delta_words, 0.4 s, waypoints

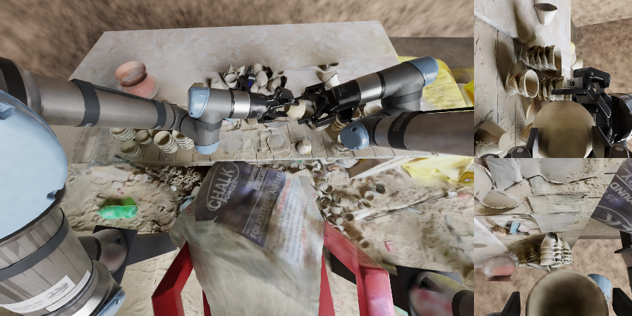R 176 419 356, -91 41 -2, 2 -1 -100, 88. L 155 403 357, 90 37 22, 38 -93 0, 55. Camera 584, -5 91 41, 100 6 0

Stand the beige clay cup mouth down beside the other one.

R right 30 up 2 away 1 cw 1 tipright 1 L right 3 down 4 away 1 cw 1 tipleft 2 close 41
